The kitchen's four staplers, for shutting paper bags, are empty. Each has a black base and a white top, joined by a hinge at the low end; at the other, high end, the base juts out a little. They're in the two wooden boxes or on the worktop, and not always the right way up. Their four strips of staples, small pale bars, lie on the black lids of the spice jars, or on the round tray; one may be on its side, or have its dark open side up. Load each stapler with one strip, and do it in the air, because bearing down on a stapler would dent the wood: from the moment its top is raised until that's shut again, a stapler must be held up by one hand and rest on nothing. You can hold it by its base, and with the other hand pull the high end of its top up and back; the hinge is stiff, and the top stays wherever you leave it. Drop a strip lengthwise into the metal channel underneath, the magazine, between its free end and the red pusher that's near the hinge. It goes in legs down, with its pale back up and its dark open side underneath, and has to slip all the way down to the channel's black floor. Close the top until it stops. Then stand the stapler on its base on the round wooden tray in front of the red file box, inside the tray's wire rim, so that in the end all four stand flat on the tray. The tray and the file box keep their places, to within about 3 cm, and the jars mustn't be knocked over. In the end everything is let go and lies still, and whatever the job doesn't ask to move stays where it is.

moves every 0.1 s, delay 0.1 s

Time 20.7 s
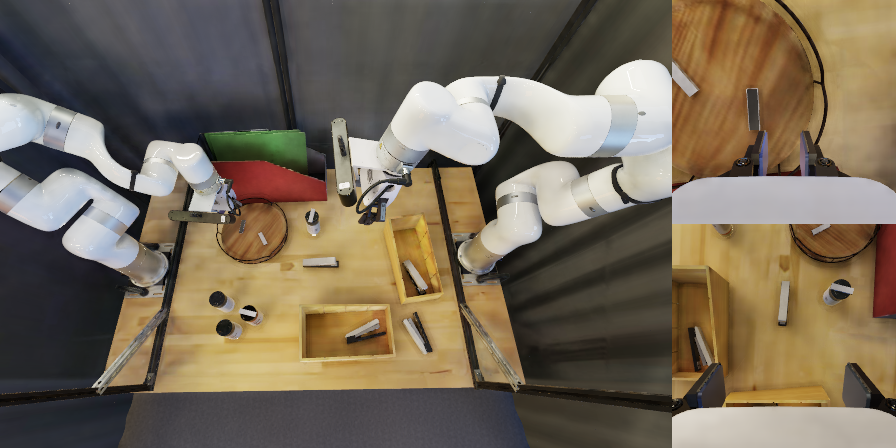C565 R515653332472596496508498400089e639603329 L413724363501600499600499491028e319611350

L520509491
L518517492
L507525497
L499528502
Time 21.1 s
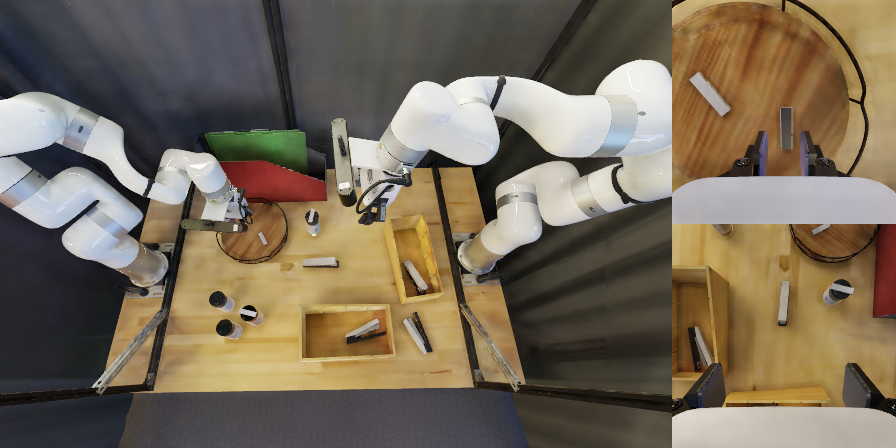C565 R515653332472596496508498400089e639603329 L421730359502600500600498490028e331607351

L495526503
L494523502
L496513503
L495505503
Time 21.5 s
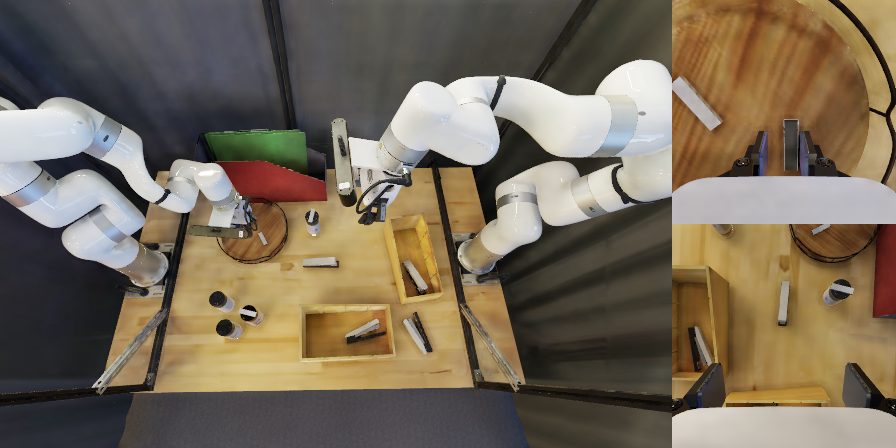C565 R515653332472596496508498400089e639603329 L420738359501600500600499491028e341605350

L499500502
hold
hold
hold
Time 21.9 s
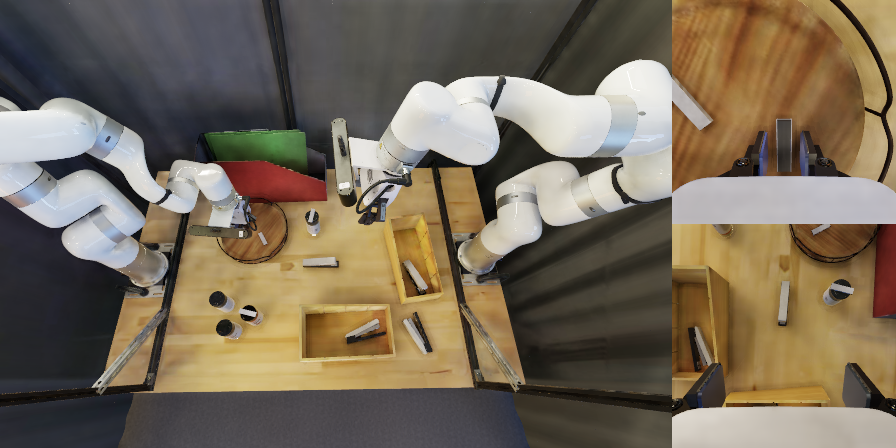C565 R515653332472596496508498400089e639603329 L420739360500600500600500491028e341604349

L501501500
hold
L499502501
L500502500
L500502500
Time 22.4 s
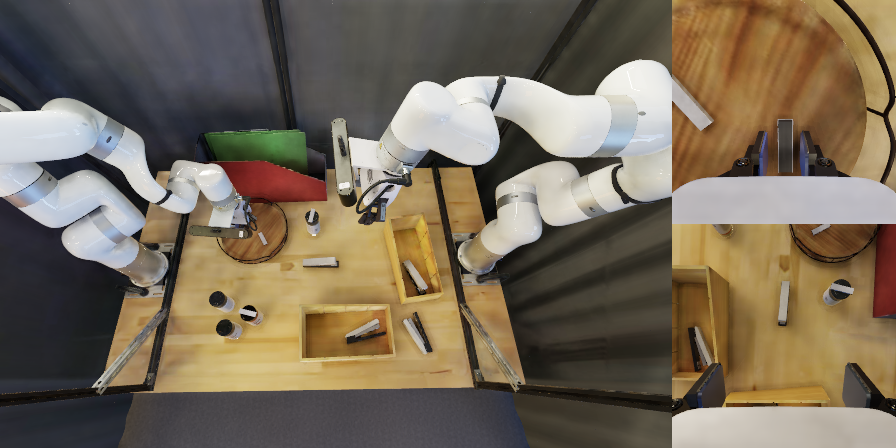C565 R515653332472596496508498400089e639603329 L420739360501600500600499491028e342604349

L500500500
hold
hold
hold
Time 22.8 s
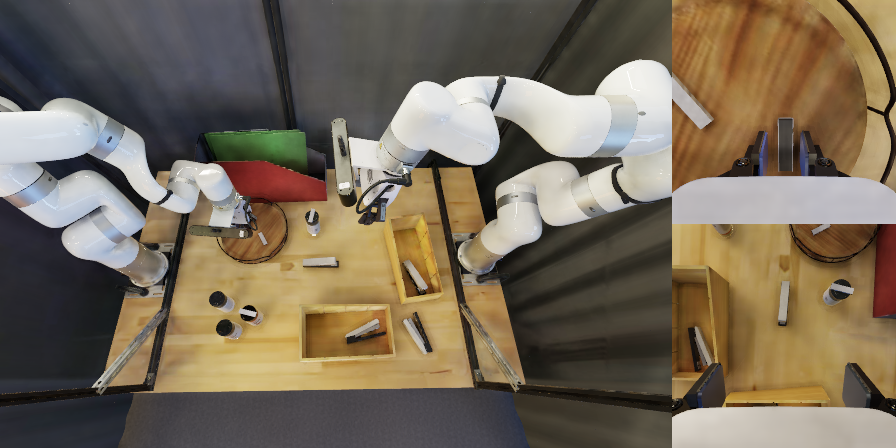C565 R515653332472596496508498400089e639603329 L420739360501600500600499491028e342604349

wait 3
L500500499
L500499499
L500499499500500501472
L500499499500500500472
L501499501500500500484
L500500500500500500489
